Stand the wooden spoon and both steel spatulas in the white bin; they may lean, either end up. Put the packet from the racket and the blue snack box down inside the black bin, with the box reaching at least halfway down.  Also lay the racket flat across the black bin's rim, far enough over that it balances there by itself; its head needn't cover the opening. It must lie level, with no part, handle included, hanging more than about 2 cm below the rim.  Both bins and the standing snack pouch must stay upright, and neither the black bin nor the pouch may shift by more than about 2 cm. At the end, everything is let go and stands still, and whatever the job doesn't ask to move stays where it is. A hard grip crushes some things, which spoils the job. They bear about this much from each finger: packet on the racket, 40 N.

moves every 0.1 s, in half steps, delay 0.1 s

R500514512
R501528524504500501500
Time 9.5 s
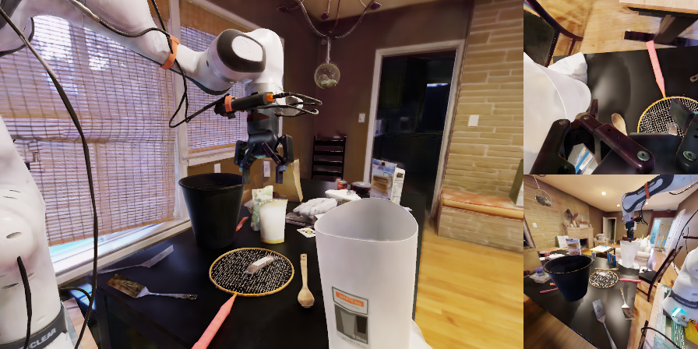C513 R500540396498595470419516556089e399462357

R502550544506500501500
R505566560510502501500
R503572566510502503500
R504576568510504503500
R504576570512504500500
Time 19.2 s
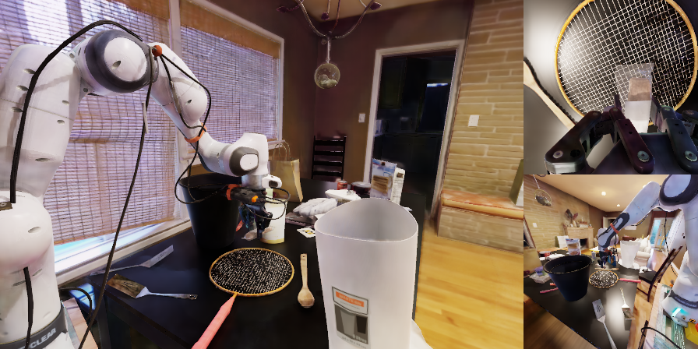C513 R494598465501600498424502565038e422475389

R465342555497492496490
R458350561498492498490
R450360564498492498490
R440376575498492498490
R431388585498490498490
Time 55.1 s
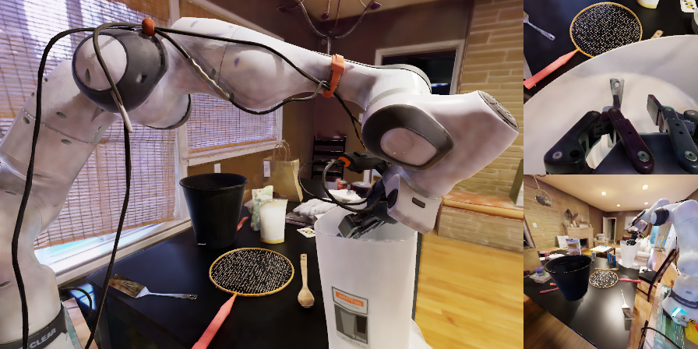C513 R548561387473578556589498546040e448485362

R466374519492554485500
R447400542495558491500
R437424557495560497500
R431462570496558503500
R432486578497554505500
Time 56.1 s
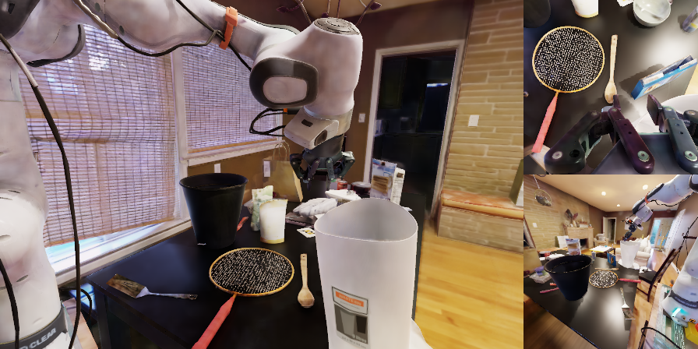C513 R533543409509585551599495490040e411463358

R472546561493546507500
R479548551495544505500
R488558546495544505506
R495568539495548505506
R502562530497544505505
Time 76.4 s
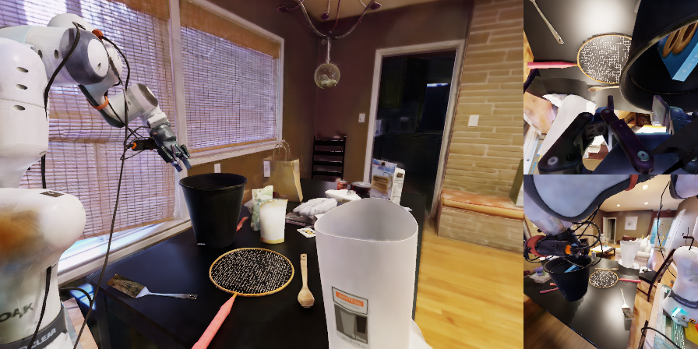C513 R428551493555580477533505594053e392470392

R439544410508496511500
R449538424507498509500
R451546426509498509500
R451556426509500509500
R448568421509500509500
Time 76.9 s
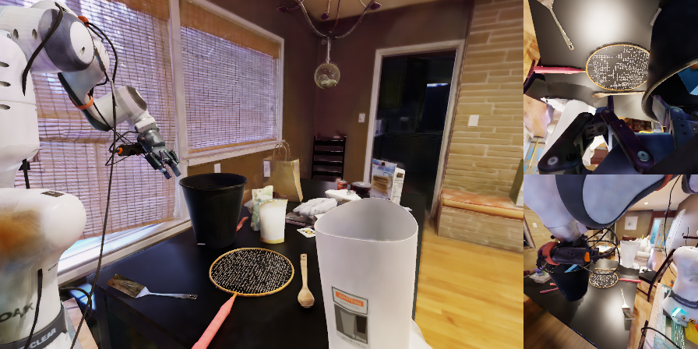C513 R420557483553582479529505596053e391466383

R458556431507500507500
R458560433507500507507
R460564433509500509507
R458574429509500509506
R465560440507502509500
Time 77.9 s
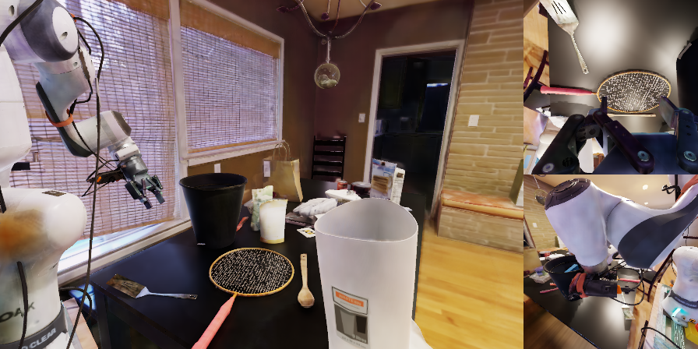C513 R410580466551584483522506597067e390463374

R467562438507502507506
R464572432509500507506
R472556443509502505500
R473556439509502505505
R473558439509500505505
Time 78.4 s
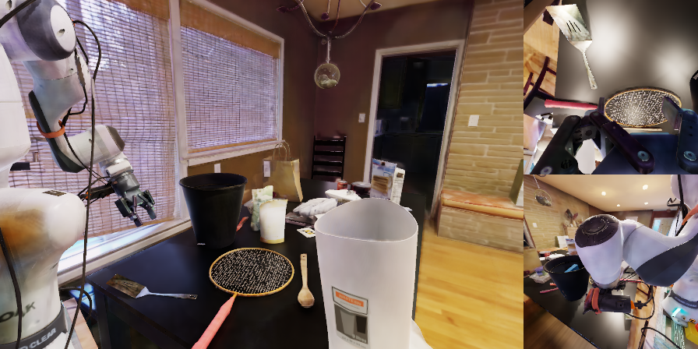C513 R405591458549586484520507598073e390463373

R470566434509498505506
R478552443508500503500
R475552439508500503500
R473554437508498503500
R470558434509498505500
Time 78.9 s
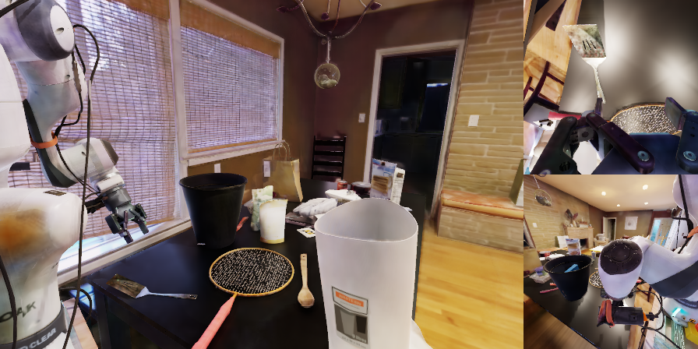C513 R401602449547587486517507598079e389463373

R475548441508500503500
R478542445508500503500
R481536452509500505500
R481532454509500505500
R484528458507502503500
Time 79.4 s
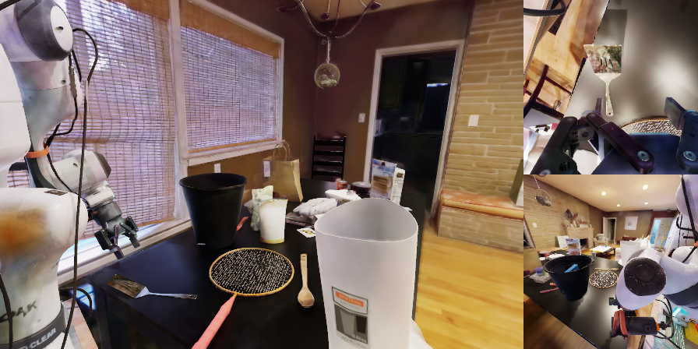C513 R397610441546588488513507599079e388463373

R484524462507502503500
R485520468507502503500
R488518469508502503500
R490518471508504503500
R490518471507504503500
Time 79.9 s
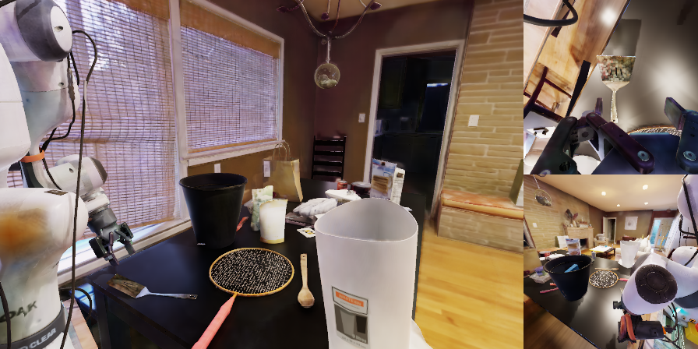C513 R395613438546588489511507599079e388463373

R488518471507504503500
R490514475507504503500
R491512479506504501500
R494508483506504501500
R494508485506504501500
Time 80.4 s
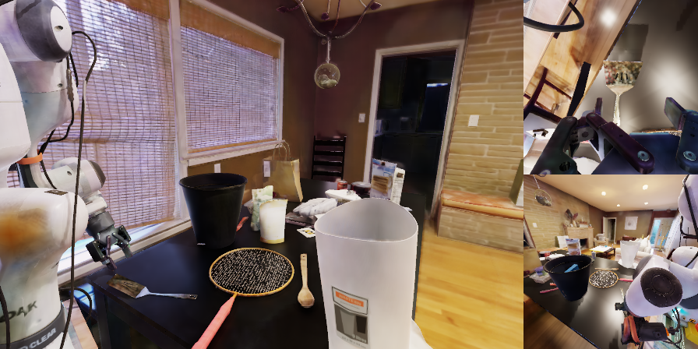C513 R394614436545588489511507599079e388463373

R496506484506504501500
R496506484506506501500
R496506486504504501500
R499502492
R501498496
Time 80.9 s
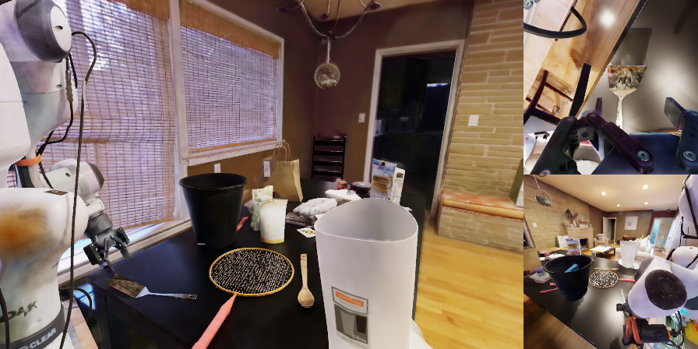C513 R393616434545589490512505599079e388463372

R502494500
R502494502
R502496502
hold
hold
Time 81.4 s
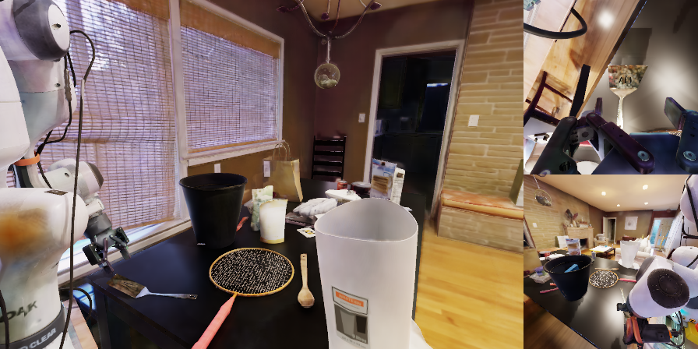C513 R393615434545589491513504599079e388463372

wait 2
R499516496
R495530493500500502500
R492548489
R490564487499502504500
R491570491
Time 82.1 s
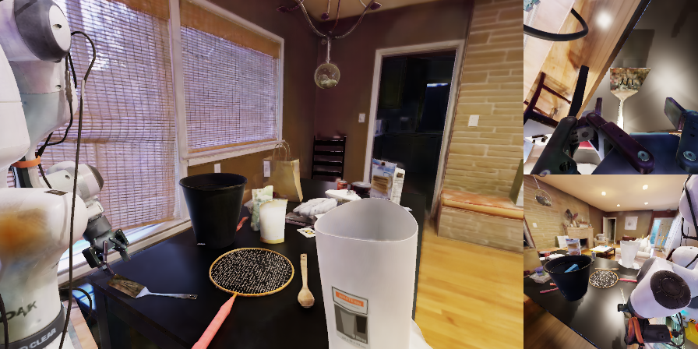C513 R393618433544589493512502599079e388463374

R491570495
R494558501
R497544507
R498532512
R500522516
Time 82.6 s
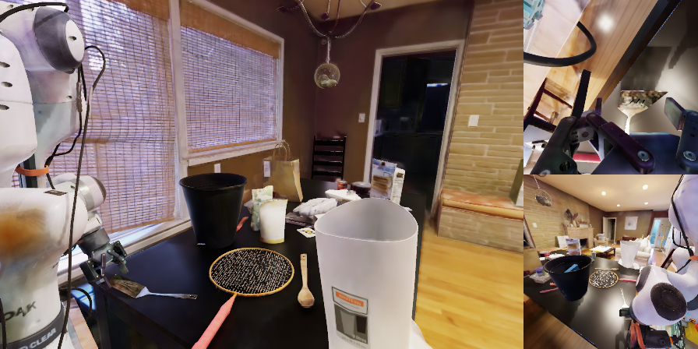C513 R392626430543590492512504599079e388466382

R500518514
R500516514
R500516512
R500516512
R499514510500502500460
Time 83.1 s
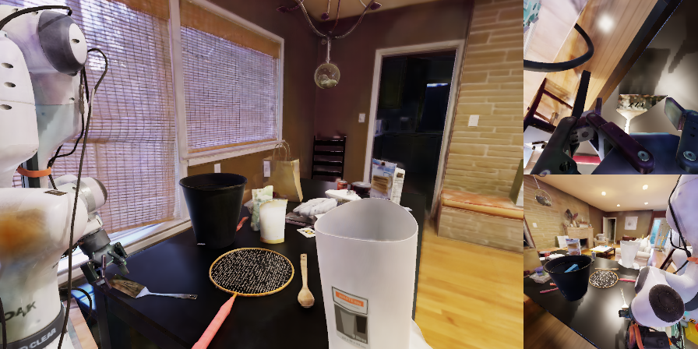C513 R392627431543590491512504599079e388466384

R499512508500502500460
R499510508500500500460
R499506506500500500460
R499492504498500500460
R498478502496500501460
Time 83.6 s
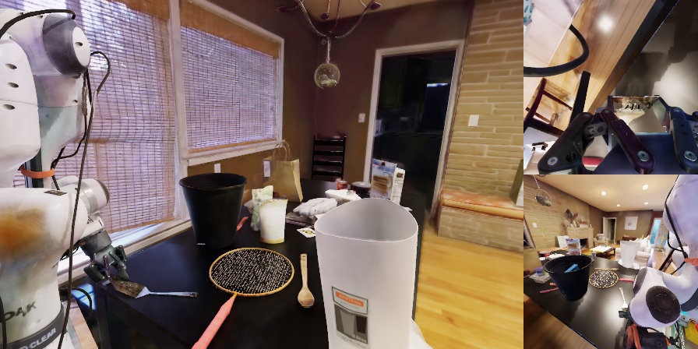C513 R392628432543590491513503599053e388467385

R516450500492498497460
R534424497487496494460
R564398493480492489490
R583384488478490487490
R596380480474488488490
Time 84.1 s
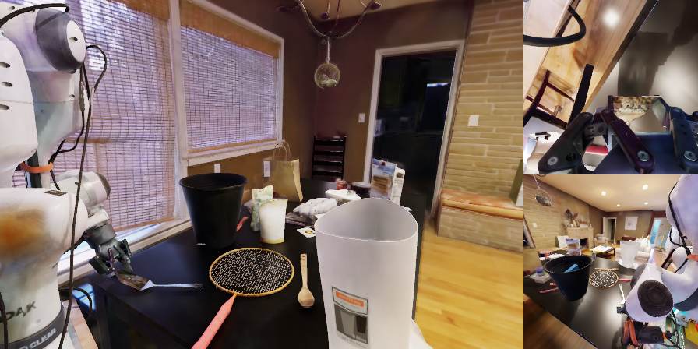C513 R399619433547587486511510599053e389465379

R601384471472488490490
R571414472477492495490
R537444475486496498490
R511466476490498501490
R499478476492498503490
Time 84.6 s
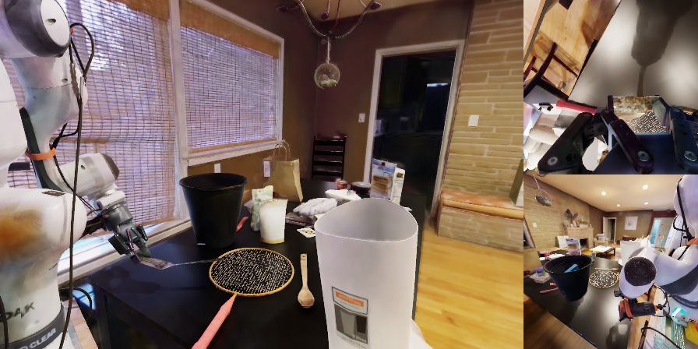C513 R412607433553583480508518598053e390462369

R497482476492498503490
R497482478492498503490
R497484482494498501490
R498486486
R497492490
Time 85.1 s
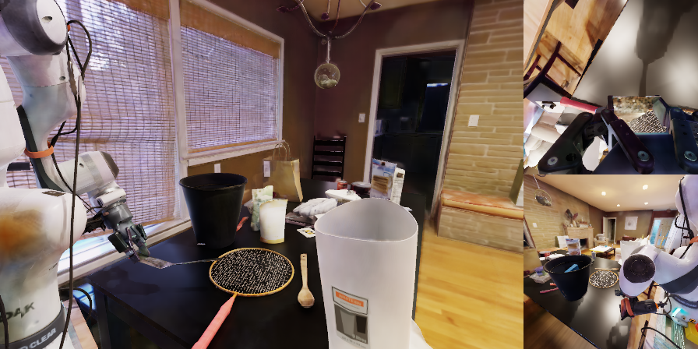C513 R411605431552582478508522597053e390462367

R499496494
R500500498
hold
hold
R500504502
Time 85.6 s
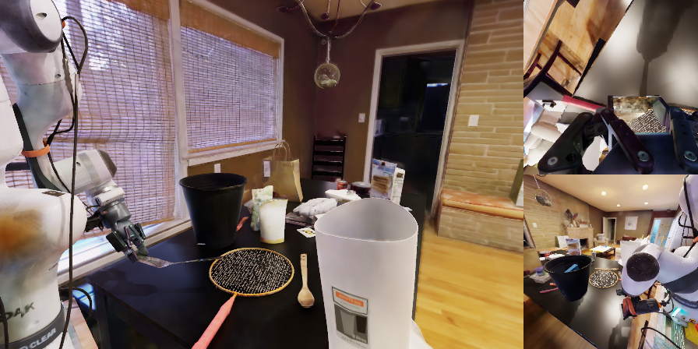C513 R411604430552582478507522597053e390462364

R500504502
R500504502
R500504502
R500504502
R500504502
R500504502
R522484497494500499490
R545466492487498496490
R578436483477494493490
R604410479471492492490
R617392473469490492490
R625384468467490493490
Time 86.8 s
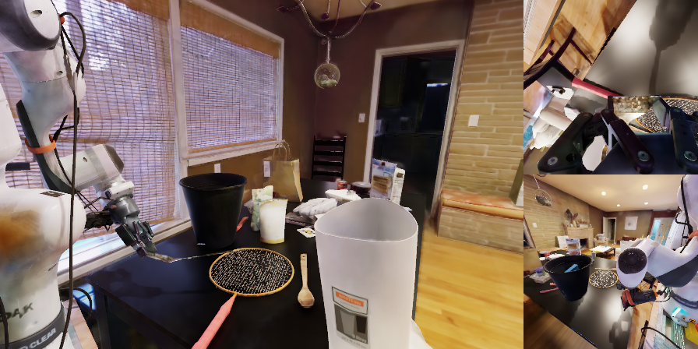C513 R424596425556576466506537593053e391462361

R624382462467488495490
R623384458465488495490
R621384455463488497490
R618384451463490497490
R618384449464490499490
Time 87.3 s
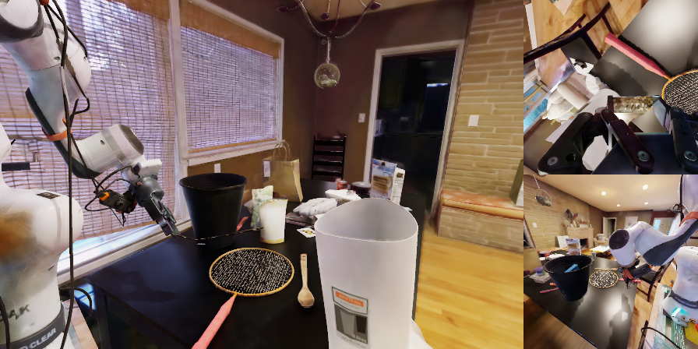C513 R445576415559564451503559581053e392461352

R616382449462490499490
R616382447462490501490
R613382445462490503490
R613382443460490506490
R615382443459490508490
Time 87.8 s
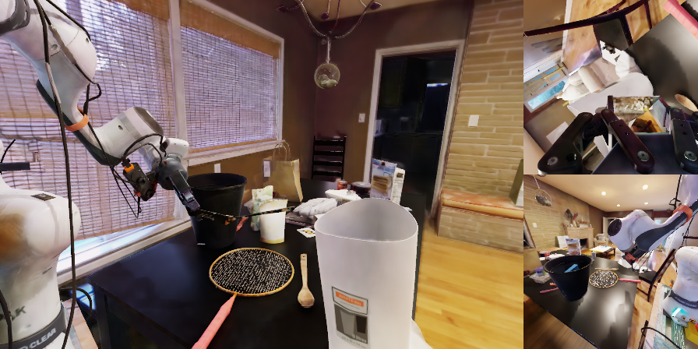C513 R466556404560551439498578563053e393462347

R615384441457490512490
R617386443458490516490e495500493
R617392443456488520490e496500499
R619396445455488523490
R610412452459488526490
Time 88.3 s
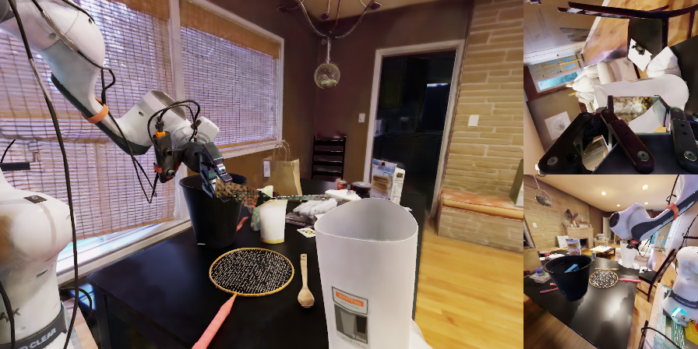C513 R486538391558540429484591538053e392462345

R601426459463488525490
R583444474469490523490
R584456480469488525490
R592464483468486529490
R578474493477488521490
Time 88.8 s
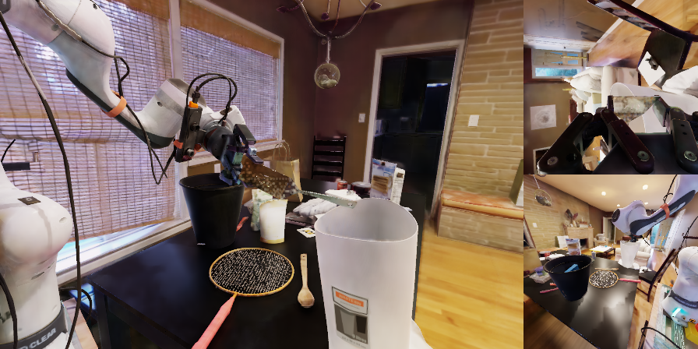C513 R499528382555536425465592518053e394462345

R586482494477486525490
R590488495476482530490
R600494494475480536490
R606500493475478540490
R608508495478476542490
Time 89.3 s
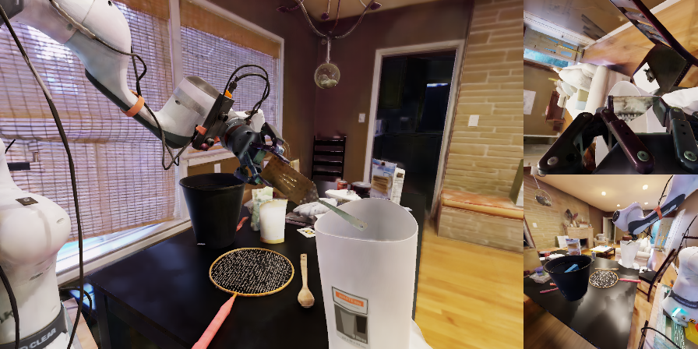C513 R512528378553538424443582502053e397462350

R607514499478476542490
R605518501480474541490
R604524503480472541490
R602530506482470543490
R600534506484470543490
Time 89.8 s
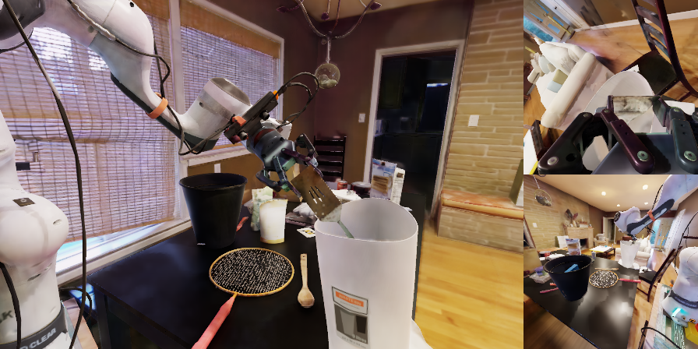C513 R527534376552544427423561482053e403462356

R596540507486470542490
R594544509488468542490
R594546511490466540490
R594548511490464540490
R594550511489462538490
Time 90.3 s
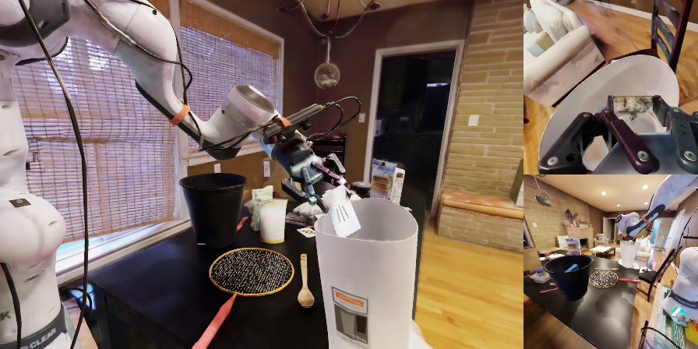C513 R541544375552554434415535461053e410464363

R592552511489460536490
R591556513491458534490
R587556514490460532490
R568538512493470521490
R561536514496472517490
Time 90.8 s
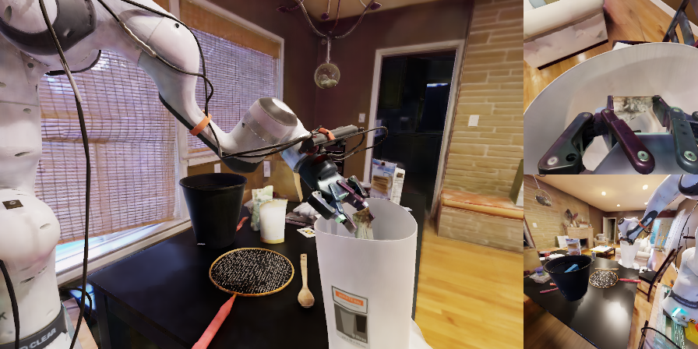C513 R554554374553562442421512440053e417467369

R553536517498472514490
R549536515498474514490
R542532514500478512490
R536528513499480510490
R532524514501482508490
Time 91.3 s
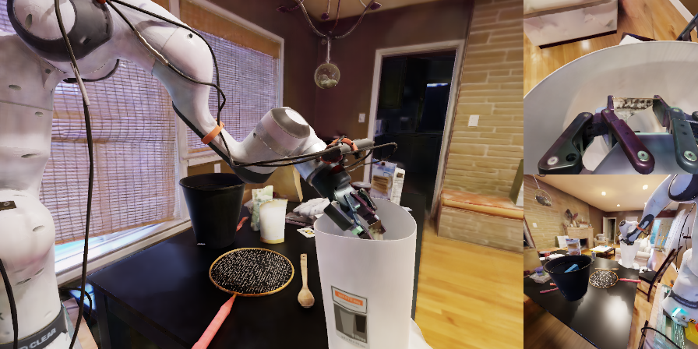C513 R560560374554566448429503429053e422469373

R528522514501484506490
R526520514501486506490
R524514515503490504490
R524514515503490504490
R524514515503490504490
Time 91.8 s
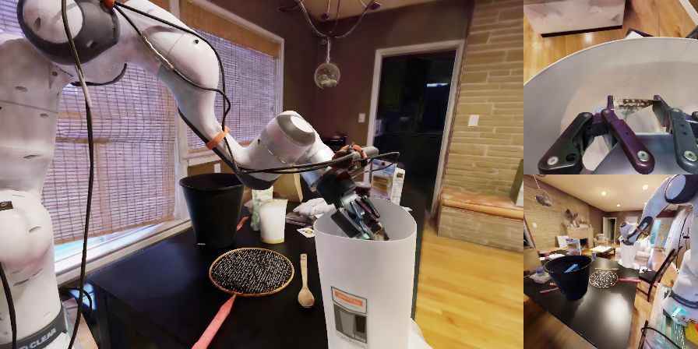C513 R562564374554568451434499425053e424470374

R522512515502490502490
R520508515502492500520
R519504518504494499520
R517502518504494497520
R516500516504496497514
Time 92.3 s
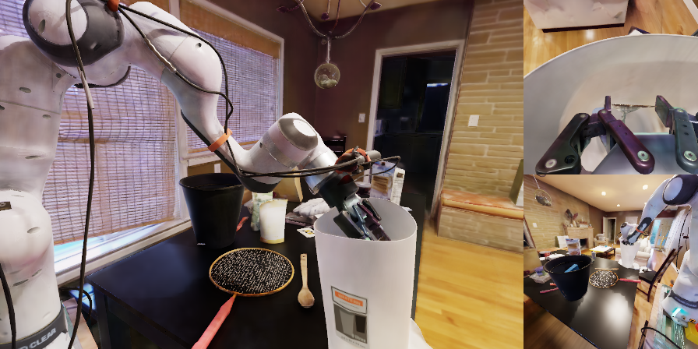C513 R563565374554569452436498423068e425471374

R516498514504496497505
R514500510
R509500507
R505502503
hold
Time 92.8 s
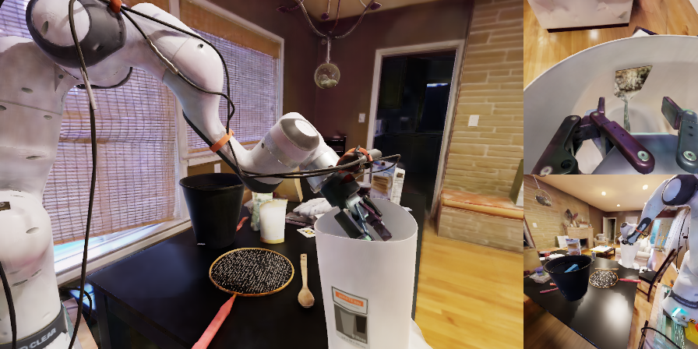C513 R565565376556569454437500422073e426471375

hold
hold
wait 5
R492478503502504500500
R487460506504508499500
R472420518510516499500
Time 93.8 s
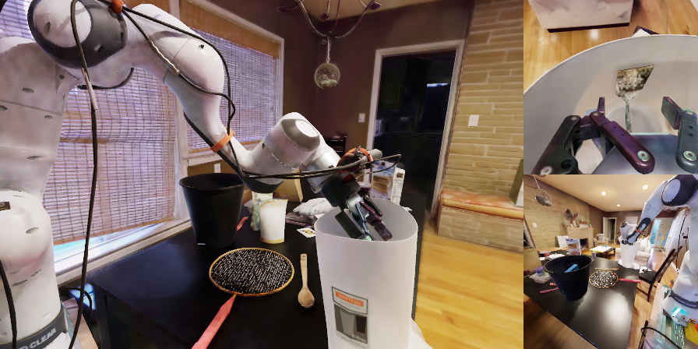C513 R565564377556569455436501423073e425471374

R456386529514522498500
R439368553518528499500
R430364573520532501500
R435398584519530503500
R448432588517528504500
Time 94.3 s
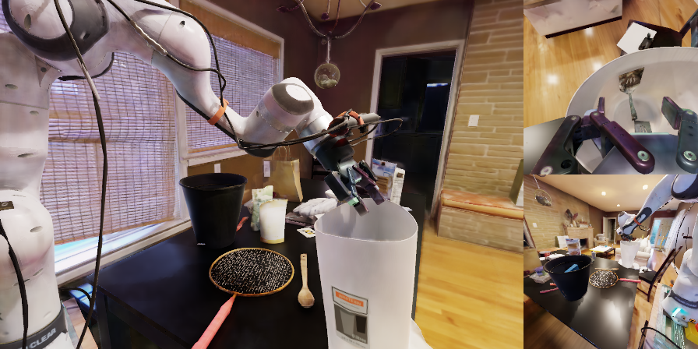C513 R558543387549575455425510434073e420468372

R460462585514528502500
R474482560508524501500
R482498561506524499500
R488510568506524499500
R489518580506526501500
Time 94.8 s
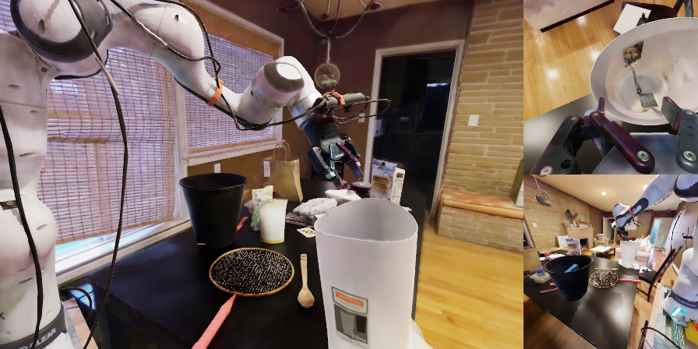C513 R553539402543580458419514443073e419468375

R491514568504522499500
R493520568504522499500
R493528568504522499500
R492536574504522499500
R494530559502520500500
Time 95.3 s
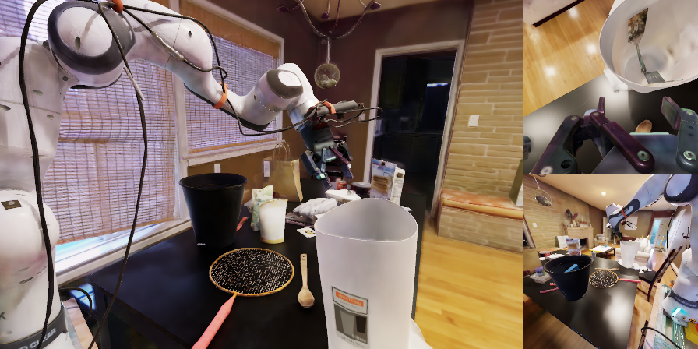C513 R551544417538583459414515451073e423472383

R494536559502520500500
R492540560502520500500
R491546566504522499500
R491538554502520500500
R491544554502520500500
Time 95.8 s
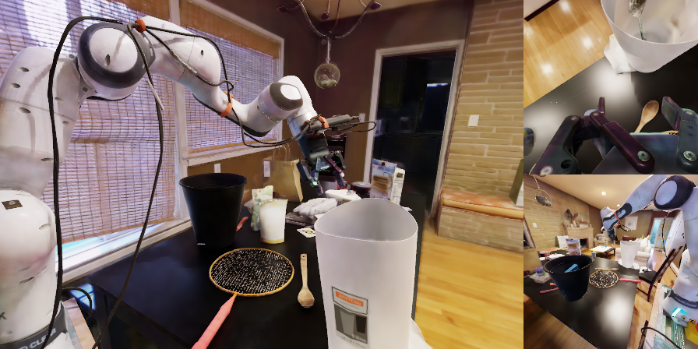C513 R550553429534586461411516457073e427478390

R492548556504520499500
R490556560504522499500
R493544548502520500500
R495548547502520500491
R493554549504520499491
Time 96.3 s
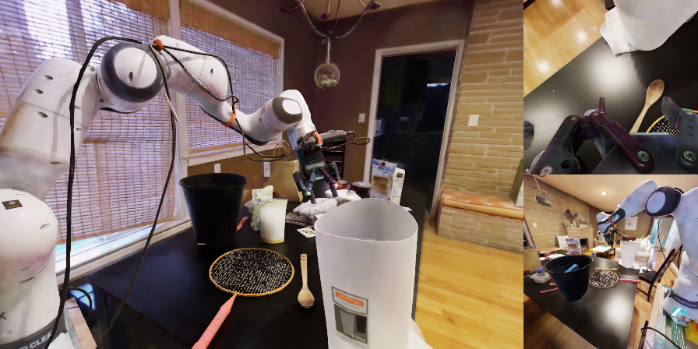C513 R548564440530588463408516464072e431484397

R491560554504522501493
R494550543504520499500
R496554545504520499494
R496558545504522499494
R495564551506522501495
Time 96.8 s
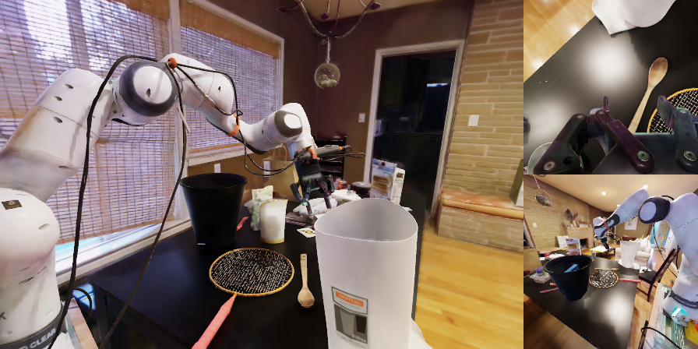C513 R546576450525590465405516472058e435491402

R498554541504520499500
R498556543504520499495
R499560547506522499495
R497568553508522501500
R498556543506520499500
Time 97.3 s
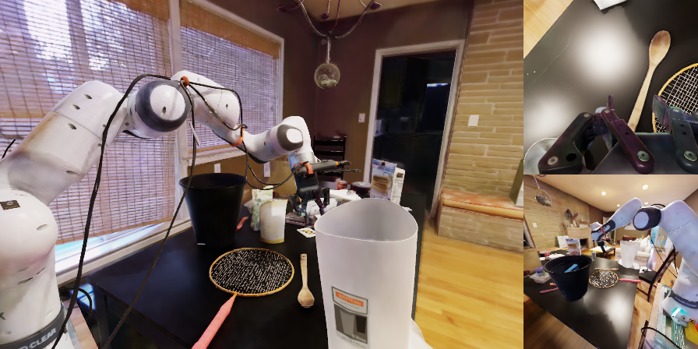C513 R545588459520593469403515482053e439500406

R498558545506520499495
R499562549506520499495
R498568555508522499500
R501556546506518497500
R499558549508518497500
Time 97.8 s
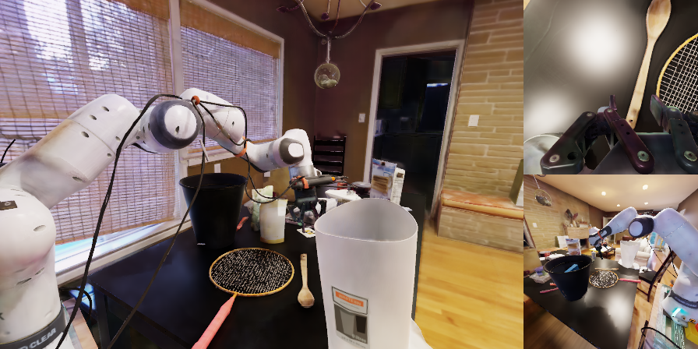C513 R544601467515595473401513491048e443509410

R498562555510520497500
R497564561512520496500
R499556553508518497500
R499550549508516497500
R498542545507516495500
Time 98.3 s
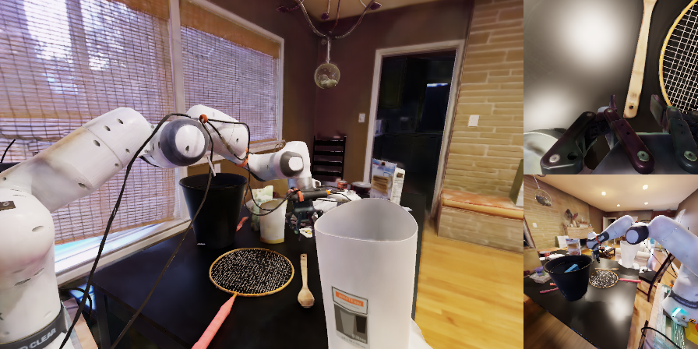C513 R542612476512597479401512500048e445518412

R498536541505514495500
R497530537505514495500
R499524533504512497500
R500520526504510497500
R499516522501510496500
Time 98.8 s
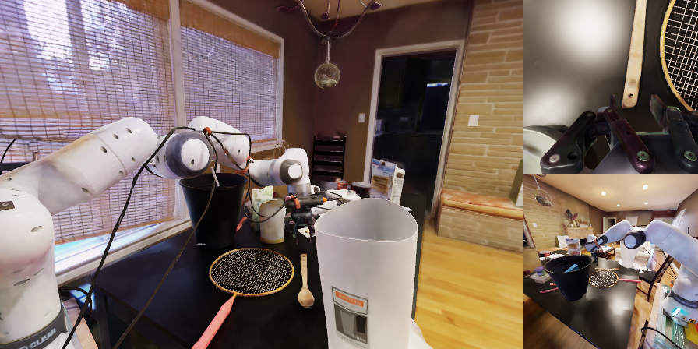C513 R541618481511598483401512505048e447525413

R497516521501510496500
R497514521501510496500
R495516521501508496500
R496512517499508496500
R498508512499508496500
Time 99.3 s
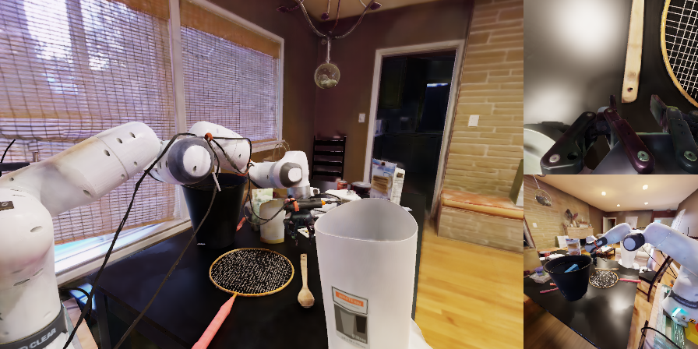C513 R541620484511598485401512507048e447528414

R499504510497506496500
R499502506498506498500
R497502507498506498500
R496502503498506498500
R494502501496506499500
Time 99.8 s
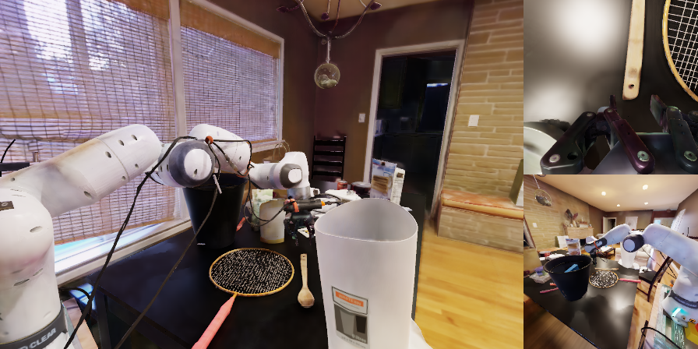C513 R541621485512598486401513509048e448530414

R494500499
R496498499
hold
hold
R503498495
